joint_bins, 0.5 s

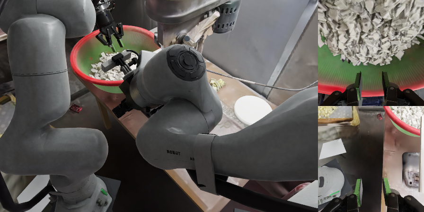R joints 42 -26 29 -151 16 161 0, 191 188 312, 29 50 -82, 87 -50 0, 39. L joints 16 35 0 -84 -21 97 -36, 619 388 165, -22 -43 -88, 87 -50 3, 39. Camera -202 -4 848, 60 14 -78, 23 -97 0

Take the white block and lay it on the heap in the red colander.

128 128 128 128 128 128 128 114 128 128 127 128 128 128 127 115
